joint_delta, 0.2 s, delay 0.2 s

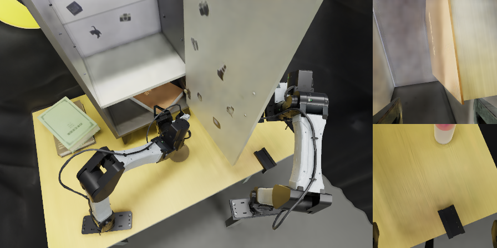R joints -14 77 98 -85 -6 -10, 272 -356 303, 45 0 -89, -3 -100 -2, 98. L joints -52 108 65 17 -73 68, 393 67 191, 92 38 -13, -14 0 -99, 62. Camera -122 -19 971, 50 -3 -87, -10 -100 -2

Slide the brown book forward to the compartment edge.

R500500500500500500501 L456514454686503576499
